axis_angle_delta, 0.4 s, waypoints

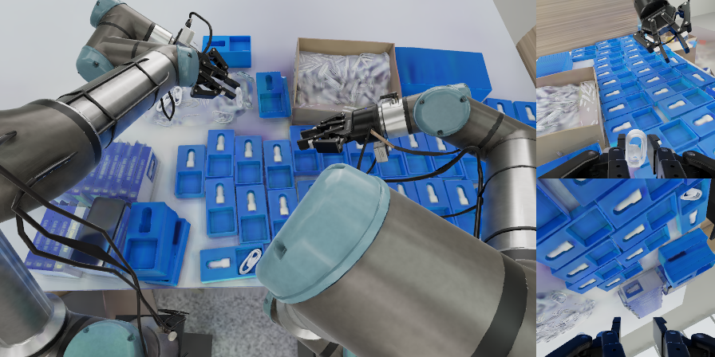R 430 -134 228, 6 88 -48, -87 29 41, 37. L 580 36 223, -18 -81 -56, -94 30 -14, 26. Camera 24 -38 849, 44 -2 -90, -1 -100 1

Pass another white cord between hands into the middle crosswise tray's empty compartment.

right position: 5.8 0.1 -0.1; rotation: 0.20 -0.97 -0.10 28.1; gripper: 3.6
left position: -7.0 -9.3 0.8; rotation: -0.73 0.68 -0.09 19.0; gripper: 0.0
